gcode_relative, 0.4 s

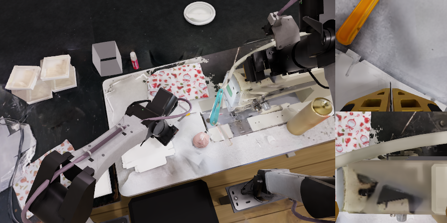R 278 -315 301, 47 0 -88, 1 -100 0, 94. L 264 -25 47, 14 -24 -96, -84 -55 1, 1. Camera 5 -2 780, 41 -5 -91, -25 -97 -5

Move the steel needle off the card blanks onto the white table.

T2 G91 G1 X9.3 Y-22.4 Z-30.6 A-1.6 B-1.0 C-7.3 S0.0
